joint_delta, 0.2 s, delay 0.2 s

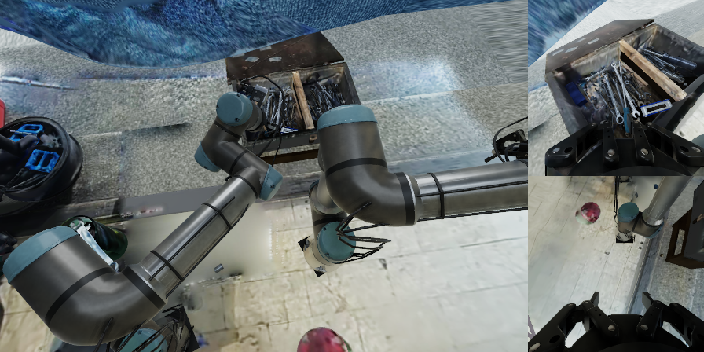R joints -25 -96 79 -64 -94 -24, -63 -709 419, 0 18 -98, 100 -1 0, 87. L joints 23 -73 87 -132 -84 -190, 433 -286 288, 27 -39 -88, -82 -57 0, 33. Camera -24 -44 1083, 34 -18 -92, -47 -88 0

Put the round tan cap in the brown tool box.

L501481486533499502503
